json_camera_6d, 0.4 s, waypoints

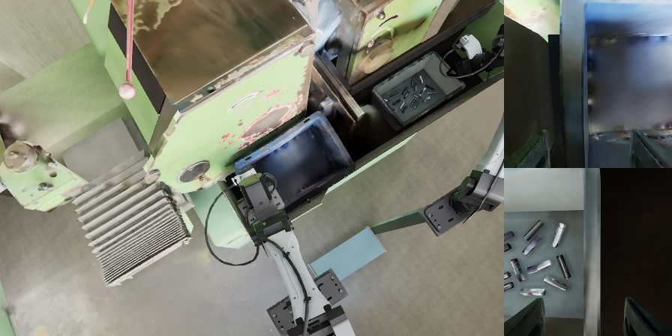R 724 -350 1208, -21 -6 98, 85 -51 15, 53. L 12 76 934, -14 -21 97, 86 -52 1, 53. Camera 1274, -10 -25 -96
{"right": {"position": [0.724, -0.350, 1.208], "rotation": [-0.487, -0.859, -0.161, 0.848, -0.509, 0.149], "gripper": 0.053}, "left": {"position": [0.012, 0.076, 0.934], "rotation": [-0.500, -0.830, -0.248, 0.855, -0.518, 0.009], "gripper": 0.053}}

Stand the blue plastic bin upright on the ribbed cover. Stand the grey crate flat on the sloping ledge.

{"right": {"position": [0.719, -0.352, 1.272], "rotation": [-0.488, -0.862, -0.140, 0.854, -0.504, 0.127], "gripper": 0.052}, "left": {"position": [0.006, 0.070, 0.998], "rotation": [-0.507, -0.830, -0.233, 0.852, -0.524, 0.015], "gripper": 0.052}}
